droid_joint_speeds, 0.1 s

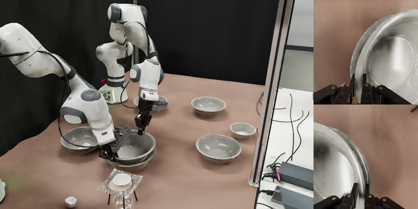R joints 34 7 4 -143 33 160 13, 401 -196 100, 4 29 -96, -10 -95 -29, 15. L joints -29 25 -19 -117 -14 151 -27, 419 35 105, -5 -31 -95, -10 -94 32, 14. Camera 984 -1109 860, -35 83 -43, 92 39 0

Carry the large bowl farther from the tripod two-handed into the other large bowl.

[-0.05, 0.00, 0.05, 0.00, -0.01, 0.00, 0.01, 0.65, -0.02, 0.00, 0.03, 0.00, 0.02, -0.01, -0.02, 0.65]
